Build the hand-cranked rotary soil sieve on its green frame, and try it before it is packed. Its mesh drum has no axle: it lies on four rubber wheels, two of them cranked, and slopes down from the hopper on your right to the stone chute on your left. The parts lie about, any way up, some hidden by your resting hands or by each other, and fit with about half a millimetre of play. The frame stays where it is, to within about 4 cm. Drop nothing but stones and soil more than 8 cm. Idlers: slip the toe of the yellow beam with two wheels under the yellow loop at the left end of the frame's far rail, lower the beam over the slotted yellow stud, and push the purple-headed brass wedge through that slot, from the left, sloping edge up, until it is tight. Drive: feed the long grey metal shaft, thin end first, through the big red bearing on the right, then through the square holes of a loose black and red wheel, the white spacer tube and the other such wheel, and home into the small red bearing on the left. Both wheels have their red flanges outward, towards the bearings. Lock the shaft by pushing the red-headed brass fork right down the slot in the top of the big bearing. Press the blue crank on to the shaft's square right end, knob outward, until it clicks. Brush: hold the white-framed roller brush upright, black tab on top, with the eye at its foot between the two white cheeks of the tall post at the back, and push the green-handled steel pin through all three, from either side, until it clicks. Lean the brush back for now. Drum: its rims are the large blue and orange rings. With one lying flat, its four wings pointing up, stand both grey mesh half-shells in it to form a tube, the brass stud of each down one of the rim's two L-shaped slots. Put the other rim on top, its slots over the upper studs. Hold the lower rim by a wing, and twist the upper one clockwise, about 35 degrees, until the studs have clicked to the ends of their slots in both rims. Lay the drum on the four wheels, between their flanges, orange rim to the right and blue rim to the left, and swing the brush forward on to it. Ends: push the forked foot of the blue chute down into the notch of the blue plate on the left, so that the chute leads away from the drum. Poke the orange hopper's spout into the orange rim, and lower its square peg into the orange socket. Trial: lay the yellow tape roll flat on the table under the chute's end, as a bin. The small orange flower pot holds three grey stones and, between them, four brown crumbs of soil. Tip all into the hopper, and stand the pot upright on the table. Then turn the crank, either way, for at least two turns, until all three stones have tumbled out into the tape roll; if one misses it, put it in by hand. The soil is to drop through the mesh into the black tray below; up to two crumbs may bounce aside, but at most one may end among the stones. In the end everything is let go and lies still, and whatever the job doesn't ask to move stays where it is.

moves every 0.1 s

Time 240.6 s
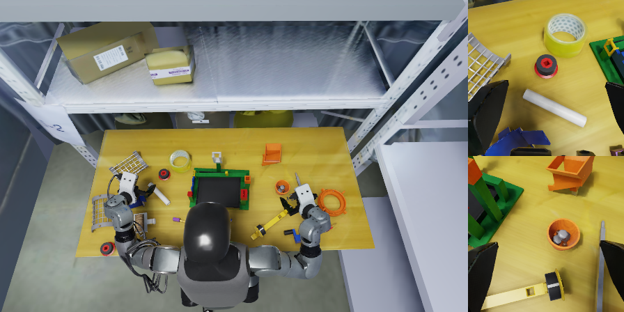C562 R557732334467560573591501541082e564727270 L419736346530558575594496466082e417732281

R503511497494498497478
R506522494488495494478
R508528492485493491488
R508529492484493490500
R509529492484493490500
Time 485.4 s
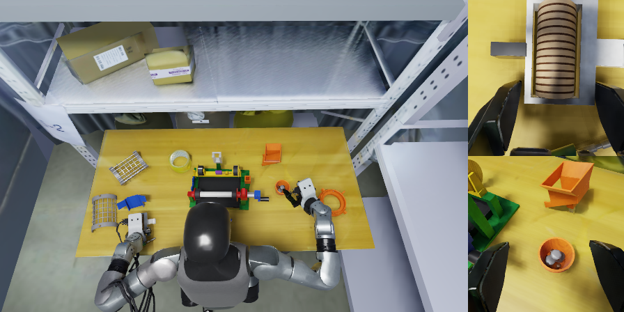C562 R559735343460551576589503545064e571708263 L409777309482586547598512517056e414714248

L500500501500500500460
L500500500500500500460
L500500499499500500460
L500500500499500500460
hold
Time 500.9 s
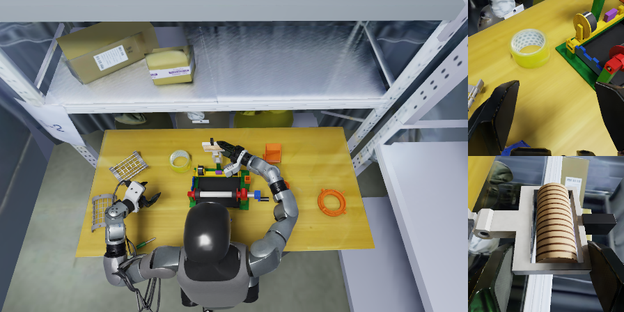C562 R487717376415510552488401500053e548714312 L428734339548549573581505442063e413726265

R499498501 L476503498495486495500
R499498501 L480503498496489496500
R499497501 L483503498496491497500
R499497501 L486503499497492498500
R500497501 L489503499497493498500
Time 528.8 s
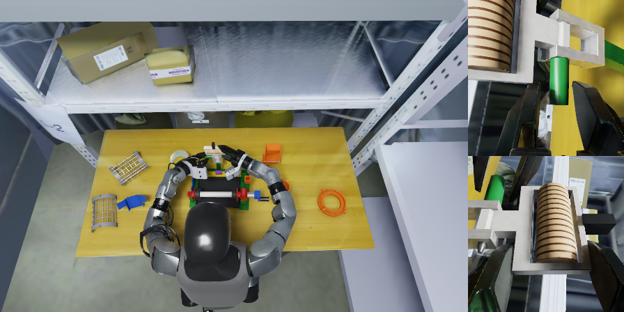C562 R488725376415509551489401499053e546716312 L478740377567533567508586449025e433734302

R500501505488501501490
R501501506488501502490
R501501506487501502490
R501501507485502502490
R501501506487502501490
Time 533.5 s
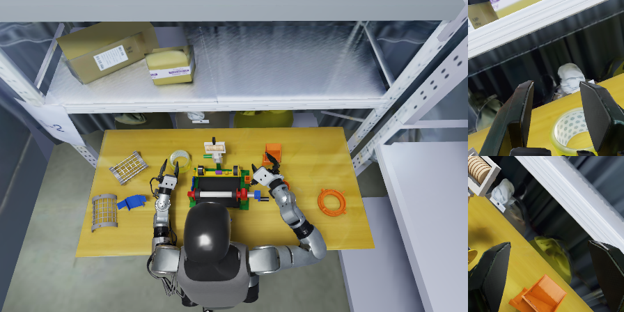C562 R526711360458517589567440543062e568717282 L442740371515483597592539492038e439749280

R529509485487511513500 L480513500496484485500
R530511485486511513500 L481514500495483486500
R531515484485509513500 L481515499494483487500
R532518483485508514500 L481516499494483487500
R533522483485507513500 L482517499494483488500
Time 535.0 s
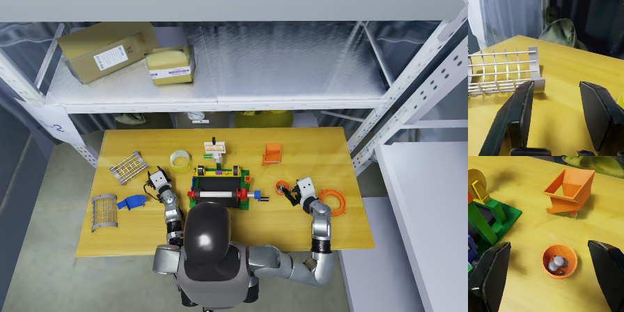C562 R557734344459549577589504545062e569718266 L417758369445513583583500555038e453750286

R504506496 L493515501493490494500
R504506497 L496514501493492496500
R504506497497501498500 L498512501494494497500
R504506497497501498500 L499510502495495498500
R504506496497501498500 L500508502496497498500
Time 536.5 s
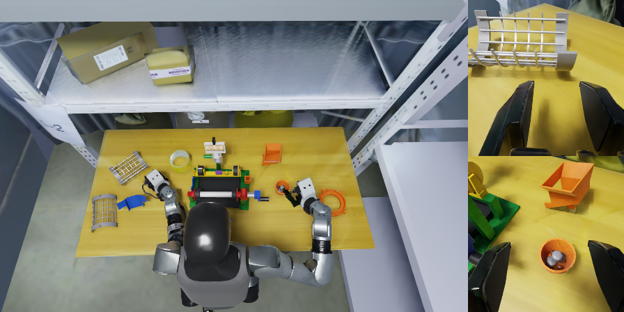C562 R558735343460551576590504544062e569718265 L411767369434527570573500568038e453747292

L506496504
L506496504
L506496504
L506496504
L506496504
L506496504
L503497503
L502498501
L501499501
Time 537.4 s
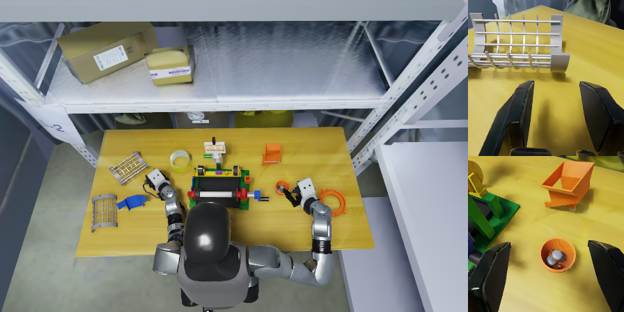C562 R558735343460551576589504544062e569717265 L412767370435526571574500567038e453747292

L501499501
hold
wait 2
L497504506503500502500
L494507510505500504500
L491510511505500505500
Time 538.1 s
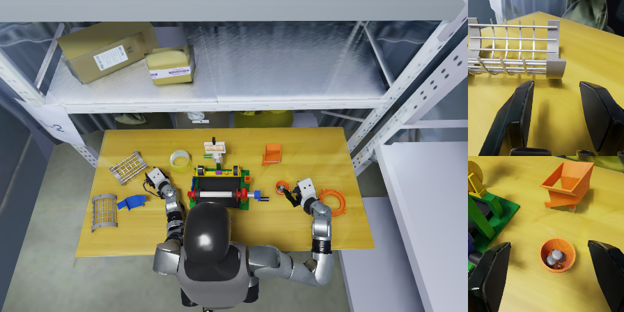C562 R559735343460551576590504544062e569717265 L411767373435521573574500567038e452746295

L494509505502500503500
L495507504
L495504504
L494503506
L494503505
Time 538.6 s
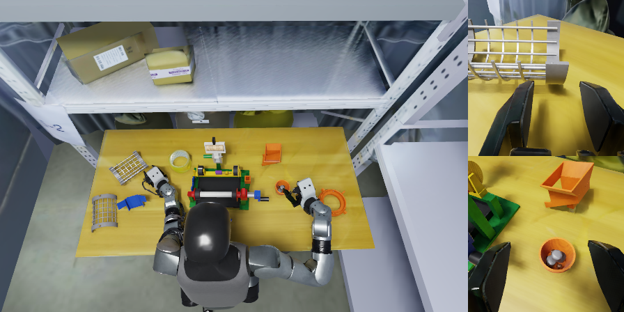C562 R559735343460551576590504544062e569717265 L408769375435519573575500567038e449742300

L494503505
L494504504
L496504503
L498504501
L500504499
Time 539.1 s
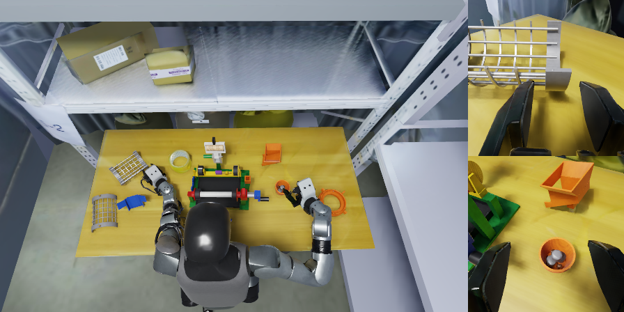C562 R559735343460551576590504544062e569717265 L407770377435519573575500567038e446738306

hold
hold
hold
L499498501
L499498501
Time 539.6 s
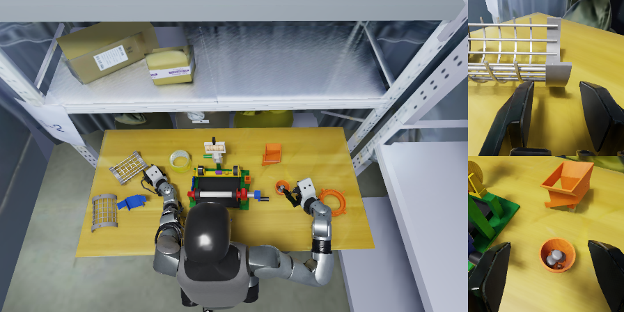C562 R559735343460551576590504544062e569717265 L407770377435520573575501566038e446737306

L499498501
L499498501
L499498501
L499498501
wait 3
L500500500500500500463
L500500500500500500463
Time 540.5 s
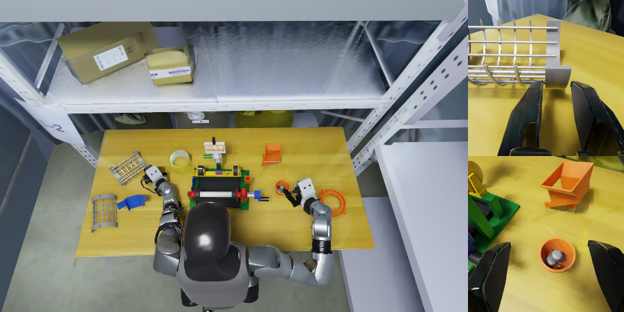C562 R559735343460551576590504544062e569717265 L407770377435519573575501566020e446737306

L500500500500500500478
L500500500500500500484
L501500500500500500484
L501500500500500500484
hold
hold
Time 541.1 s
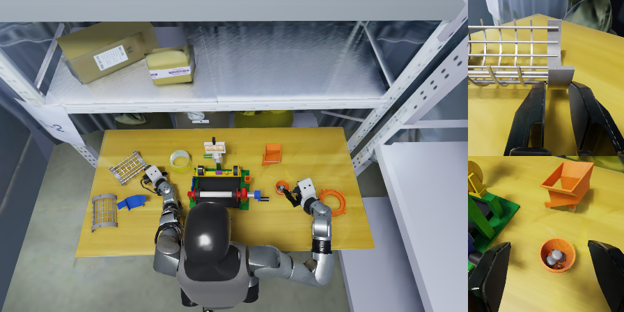C562 R559735343460551576590504544062e569718265 L406770377435519573575500567018e446738306

hold
hold
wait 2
R489494504505498506460 L500486499
R479488509510496512460 L500472500
R474485511512495514473 L511460499503504500490
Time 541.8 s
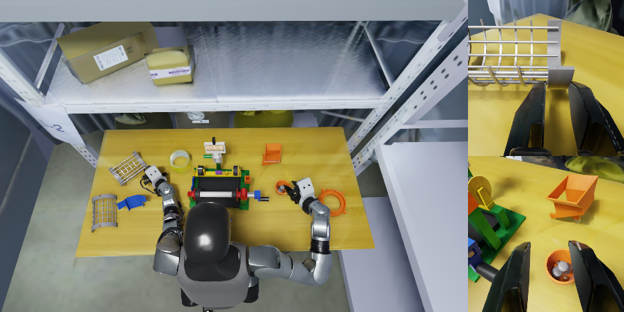C562 R555733345455543578588507547026e568720266 L407766376435520573575501566018e449743300

R475487509510495513491 L518455499507508501490
R477489508509495512500 L526460496508511501490
R484493505506497508500 L519470498506508501490
R484493505506497508500 L520472497506508500490
R482491506507496509500 L523472495506510500490
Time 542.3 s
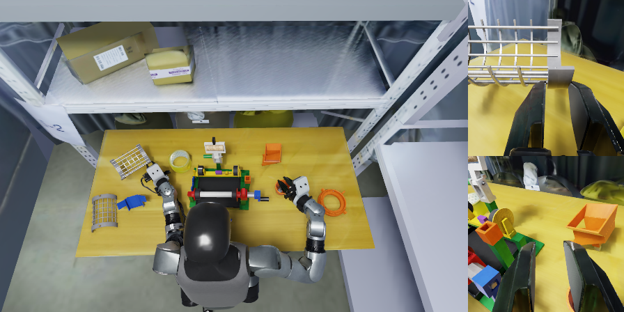C562 R547728348446527580584514552021e565725268 L415753374444513582582498557018e452748292

R478489508508495511500 L528468493507512500490
R483492505506496508500 L521475496505509500490
R483493505506497509500 L523476496505509500490
R481491506507497510500 L525475494505511501490
R478488508508495511500 L530470491507513501490
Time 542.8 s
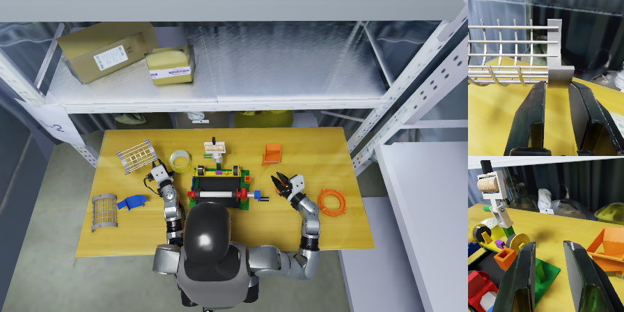C562 R541725350441512580580519556021e562730270 L424742372455506589589495545018e453749287

R483491505506496508500 L522478494505509500490
R483492505506496509500 L523478494505509500490
R480491506507496510500 L527478493506511500490
R477488508509495512500 L532473490507514500490
R483492505506496508500 L522482493505510500490
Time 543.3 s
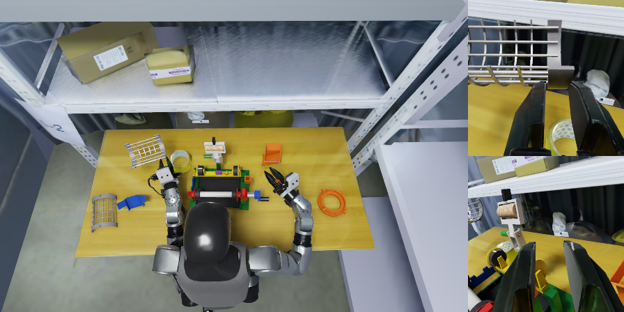C562 R534720353437494577574524563021e558735274 L436730369471495596596493528018e453750283

R483493505506496508500 L523483493505510500490
R479491506507496509500 L527482492505511500490
R477488507508495511500 L531478490506513500490
R476488508509495511500 L534479489507514501490
R474487508510495512500 L536481489508515501490
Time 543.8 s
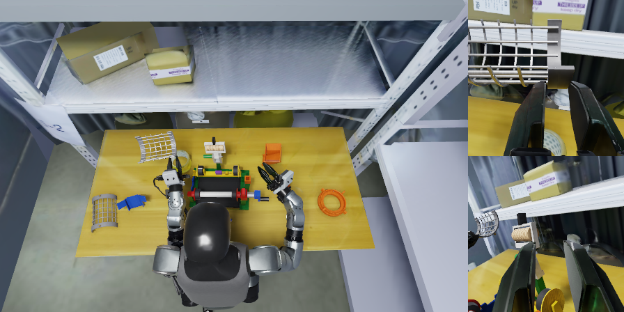C562 R527715356436476573567527569021e552739278 L448721366488486598599493511018e453751282

R475489507509495511500 L533483490507514501490
R474488507509494511500 L533483489508515500490
R472487507510493512500 L535485488508516500490
R475488506509494510500 L531489489507513500490
R474488506510494510500 L533490488507514501490
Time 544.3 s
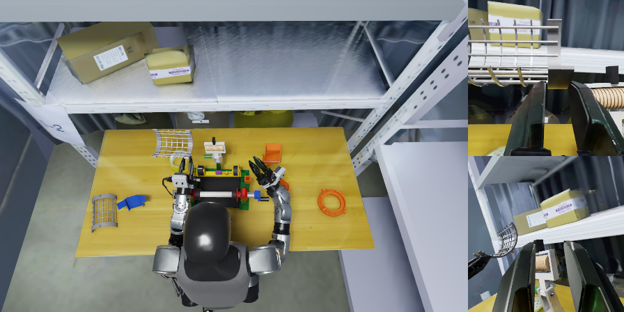C562 R518710360438456565559529576021e544742284 L463714362510474596599495489018e453751280

R471485507511494511500e471505519 L536491487508515501490
R474487506509494510500 L530492489507513501490e504501496
R482493502505496505500 L531495490507513500490
R490496499503497501500 L534498489507514501490
R490496497502497501500 L530500490506513501490
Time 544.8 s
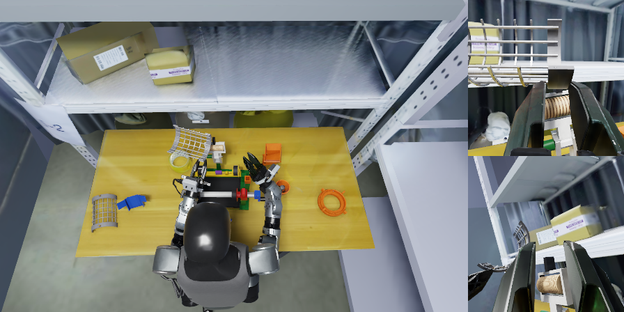C562 R513707362442445559554529579021e537744288 L478711358530464588595500468018e454751279

R489496498502497501500 L530501490506513501490
R489495497502497500500 L529501490506513501490
R490496497502497500500 L529502490506512501490
R489496498502496500500 L518501493504508500490
R490496498502496500500 L515501495504506500490
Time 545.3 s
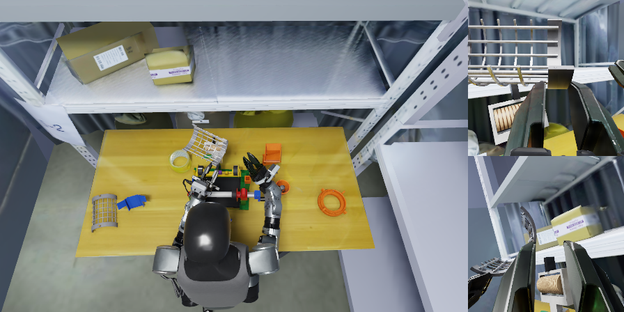C562 R513707362442444559553529580021e536744288 L489711355545457579588506453018e454751279

R490496498501497500500 L514500495503506499490
R490495497501497500500 L514501495503506500490
R490495497502497500500 L512501496502505500490
R490496498502497500500 L510501497502505499490
R490497498501497500500 L508501497502504499490
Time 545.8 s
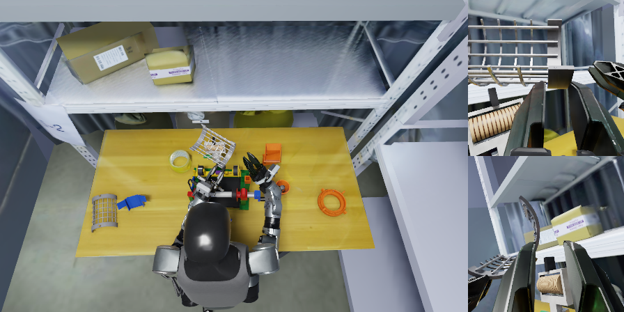C562 R513707362442445559554528580021e536744288 L495711353551455573584509447018e454751280

R490496498501497501500 L507501497501504499490
R490496497501497501500 L507500498501503499490
R490496497502497500500 L508500498501503499490
R489496497502497500500 L505501499
R489496498502496500500 L502501499
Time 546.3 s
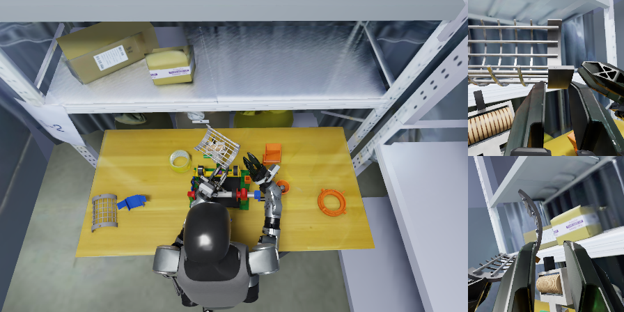C562 R513707362442445559554528579021e537744288 L497711352554453570582510443018e455751281

R489496498501496501500
R489496498501496501500
R490495497501497500500
R490495497502497500500
R490495497502497500500
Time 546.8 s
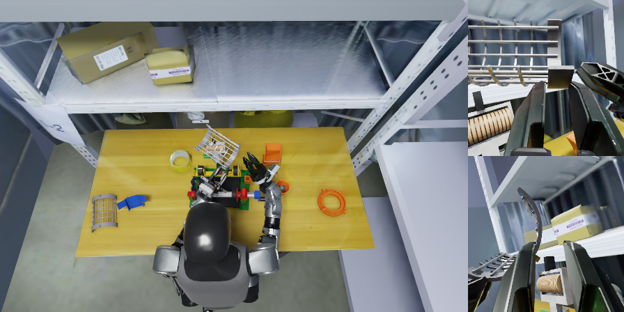C562 R513707362441445559554528579021e537744288 L498711352554453569582510443018e455751281

R490496498502497500500
R490496498501497501500
R490496498501497501500
R490496498502497501500
R489496498502497500500
R489496497502497500500
R489495497501496500500
R489495497501496501500
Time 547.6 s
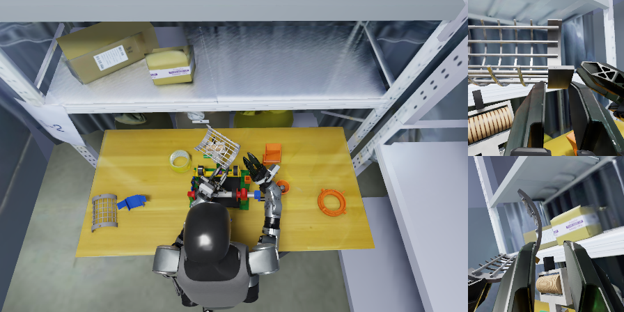C562 R513707362442445559554528579021e536744288 L498711352554453570582510443018e455751281

R489496498501496501500
R490495498502497501500
R490496498502497500500
R490495497502497500500
R489495497502497500500
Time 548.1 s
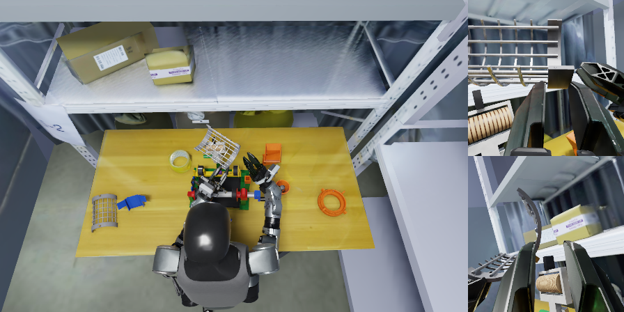C562 R513707362442445559554528579021e537744288 L498711352554453570582510443018e455751281

R489495497502497501500
R490495497502497501500
R490495497502496501500
R490496498501496500500
R490496498501497500500
R490496498501497500500
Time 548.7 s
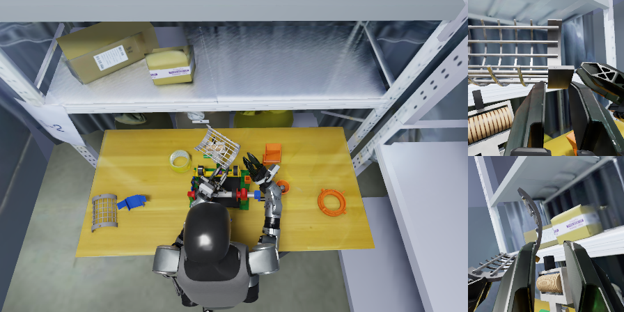C562 R513708362441445559554528579021e537744288 L498711352554453570582510443018e455751281

R490495498502497501500
R489495497502497501500
R487494497502496501500
R484493496502495501500
R482493495503494501500
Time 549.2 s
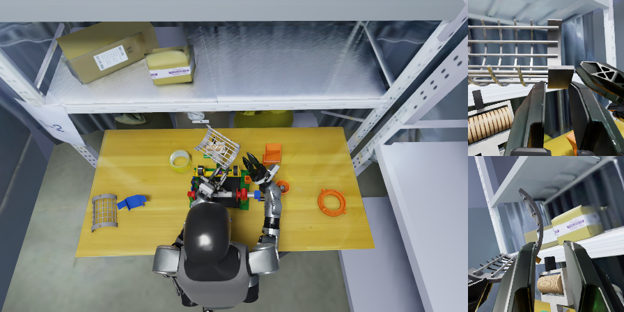C562 R513707361441444559553528580021e536744288 L498711352554453570582510443018e455751281

R482492495503493501500
R484493496502494500500
R487495497502495500500
R488495497501496500500
R489495497502497501500
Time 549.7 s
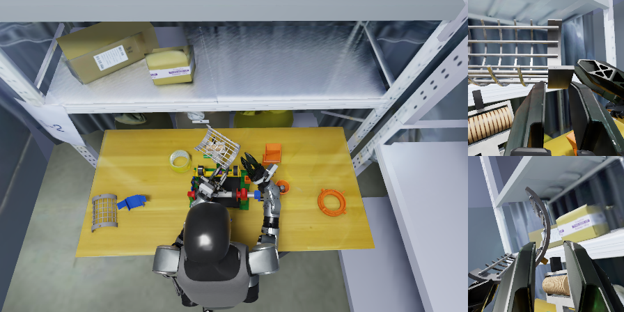C562 R511707361440444557551528581021e536744289 L498711352554453570582510443018e455751281

R489495497502497501500
R489495497502497501500
R489496497501496500500
R489496497501496500500
R489496497501496500500
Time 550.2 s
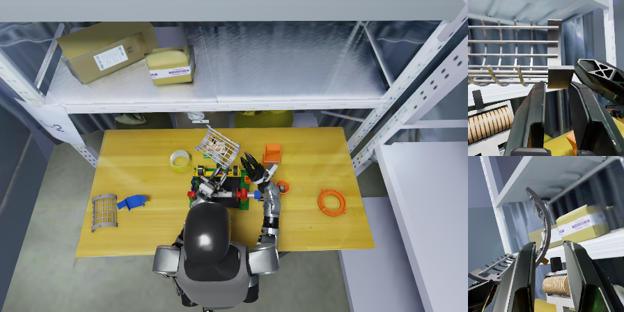C562 R511707361440444557551528581021e536744289 L498711352554453570582510443018e455751281

R489495497502497501500
R489495497502497501500
R492495497502497501500
R493496498
R493496498
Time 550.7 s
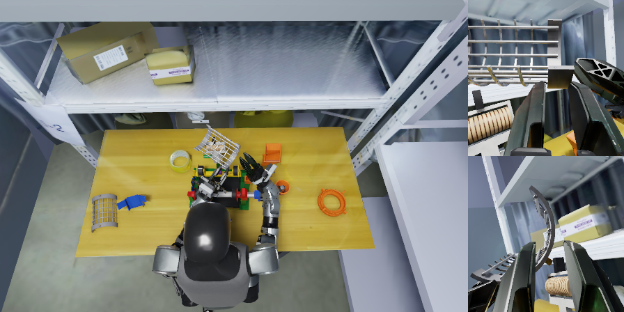C562 R510706361439444556550527582021e536744289 L498711352554453570582510443018e455751281

R493496498
R494496498
R494496498
R494496498
R494496498
R494496498
R494496498
R494497498
R496498499
R498498499
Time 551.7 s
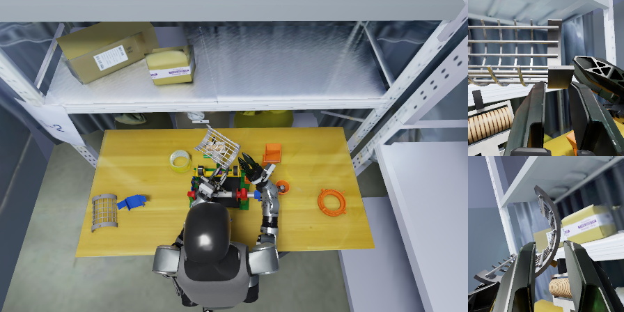C562 R509706360438443554549527583021e535743289 L498711352554453570582510443018e455751281

R499499499
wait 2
R501500500500501500500
R504501501499502500500
R506502502499503500500
R508503503499503500500
R507503502
R505503502
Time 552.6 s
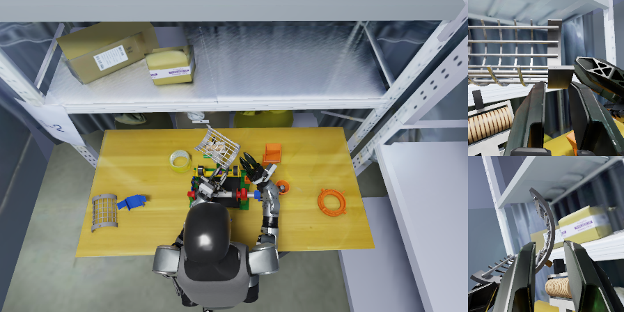C562 R510706361440443556550527582021e536743289 L498711352554453570582510443018e455751281

R503501501
R502501501
R502501501
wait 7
R494495506
R487489512499500499500
R481487516
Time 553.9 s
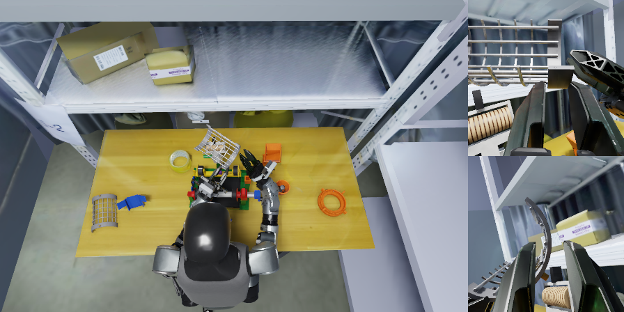C562 R510704363441442556552527581021e535743291 L498711352554453570582510443018e455751281

R478489517
R485494511
R492499506
R496502502
R496501501
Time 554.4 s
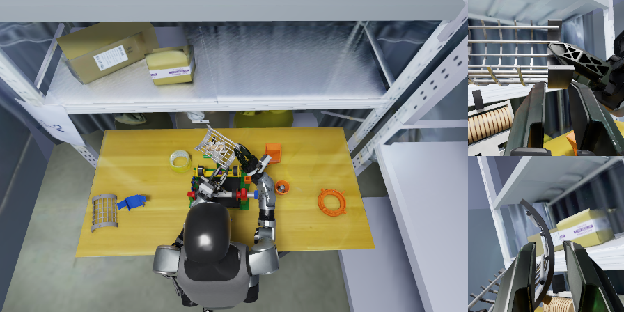C562 R505701367440444557551528581021e533741295 L498711352554453570582510443018e455751281

R496500500
R496500500
R496500500
R496500500
R496500500
R496500500
R497500500
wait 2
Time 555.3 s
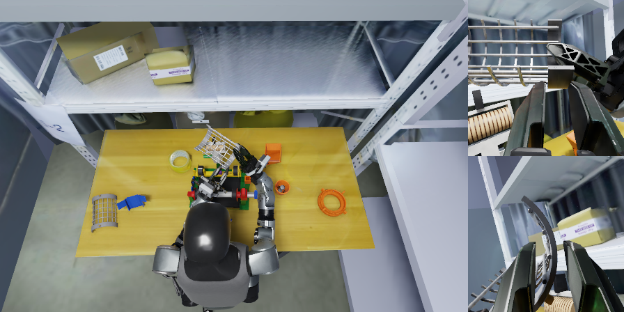C562 R504701367440444557551528581021e533741295 L498711352554453570582510443018e455751281

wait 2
R500500500500500499479
R501500500500500499479
R501499500500500500490
R501499500500501500490
R502499500500501500490
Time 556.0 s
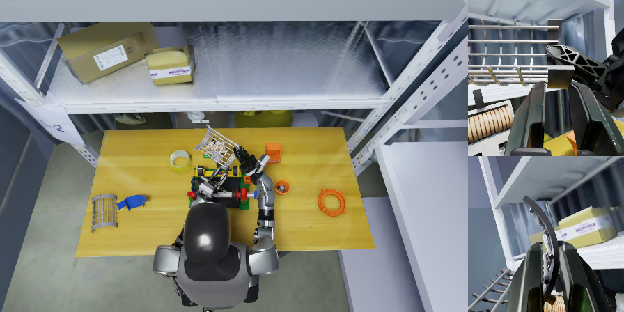C562 R504701367439444557551528582010e533741296 L497712352554453570582510443018e455751281

hold
hold
hold
hold
L501500500500501500514
L501500500500501500511
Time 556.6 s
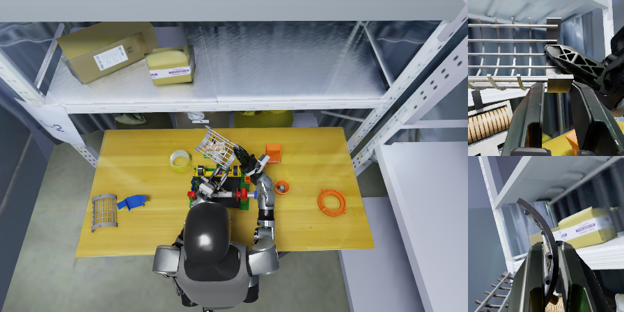C562 R504701367440444557551528581009e533741296 L498712352555453569581510442024e455751281

R501500500500500499492 L500500501500500500508
R501501500500500499492 L499499501
R500501500500500500492 L499499501
L499498501
L498498501
L498498501
L499498501
L499498501
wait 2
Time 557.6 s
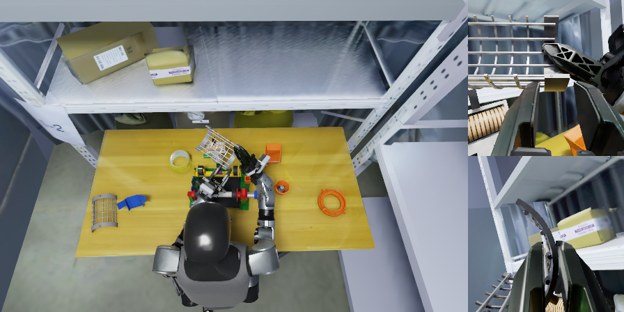C562 R504701367440444557551528581009e533741296 L498712352556453569581510442028e455751281

hold
hold
hold
hold
hold
R499486498499499497492 L494503493
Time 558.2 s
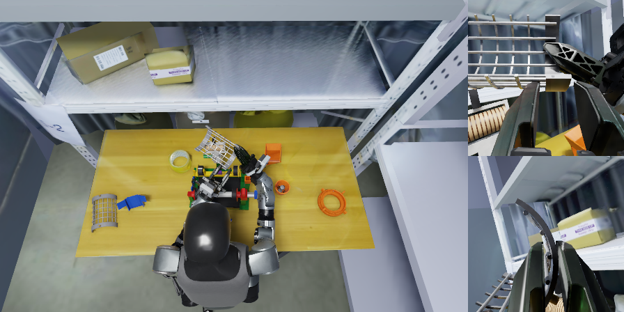C562 R504701367439445557551527581009e534740296 L498712352555453569581510442028e454751280

R497472495499497494492 L488508487
R496459492500497493492 L484512482
R494460488500495490493 L476512487494499503500
R492466485499493487493 L467509491490497505500
R493477487498494489493 L470506495489497505500
